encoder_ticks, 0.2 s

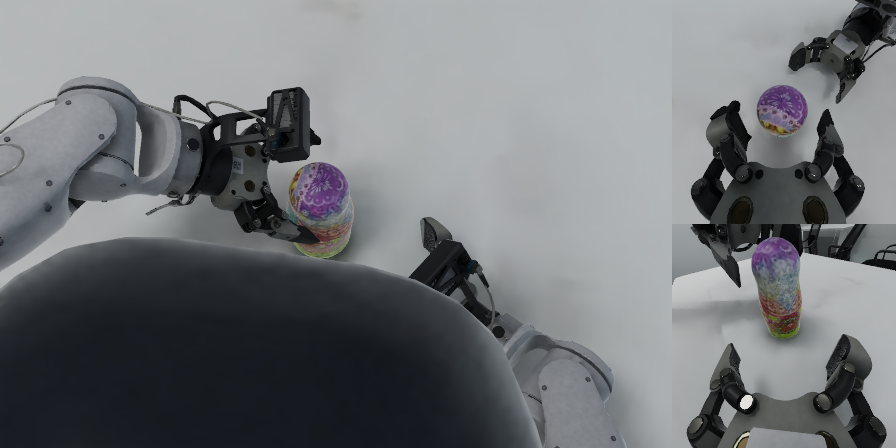R joints -79 -70 68 -79 -79 -39 -8, 435 -32 60, 53 84 -14, 84 -54 -7, 121. L joints 38 -54 -32 -76 45 -45 -21, 476 53 118, 17 -80 -57, -98 -21 0, 97. Camera 124 -36 985, 35 6 -94, 17 -98 0
1146,1249,2818,1147,1153,1605,1960,121,2482,1428,1689,1178,2563,1536,1814,97

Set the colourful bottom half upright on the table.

1146,1249,2818,1147,1153,1605,1960,121,2465,1410,1718,1193,2560,1556,1824,82
